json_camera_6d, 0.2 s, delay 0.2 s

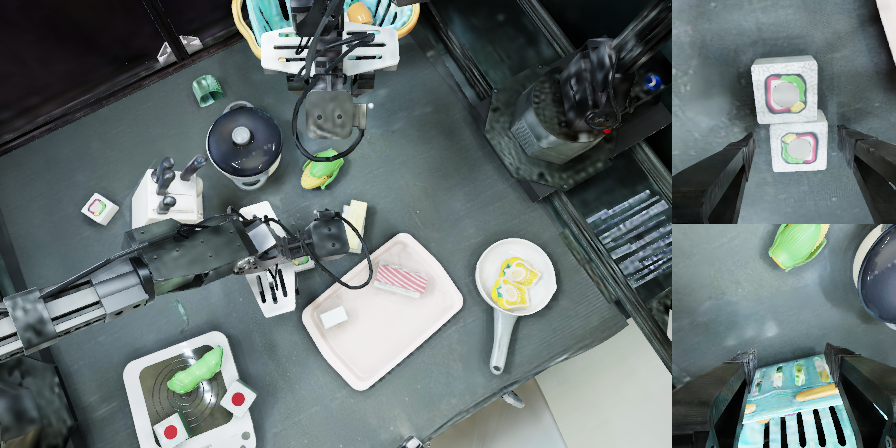R -5 -175 584, 0 23 97, -100 2 0, 44. L -88 65 684, 13 19 97, 27 94 -22, 55. Camera 700, 0 -23 -97
{"right": {"position": [-0.005, -0.175, 0.584], "rotation": [0.015, 0.973, -0.231, -1.000, 0.015, -0.002], "gripper": 0.044}, "left": {"position": [-0.088, 0.065, 0.684], "rotation": [0.955, -0.289, -0.072, 0.267, 0.937, -0.224], "gripper": 0.055}}

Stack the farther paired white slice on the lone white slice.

{"right": {"position": [-0.005, -0.175, 0.584], "rotation": [0.015, 0.973, -0.231, -1.000, 0.015, 0.000], "gripper": 0.044}, "left": {"position": [-0.090, 0.067, 0.687], "rotation": [0.956, -0.287, -0.065, 0.266, 0.937, -0.227], "gripper": 0.056}}
